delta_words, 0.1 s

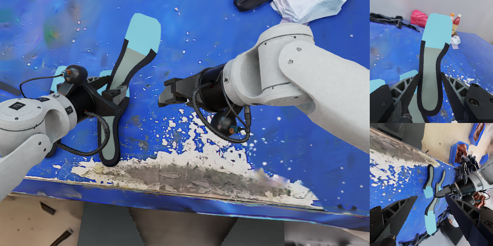R -16 682 262, -61 78 10, -79 -59 -16, 70. L -149 775 347, 48 61 63, 87 -24 -44, 49. Camera 927, 0 95 31, 100 0 0

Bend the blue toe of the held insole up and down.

R right 0 open 1 L left 22 down 26 near 12 tipnear 5 ccw 10 tipleft 1 close 44
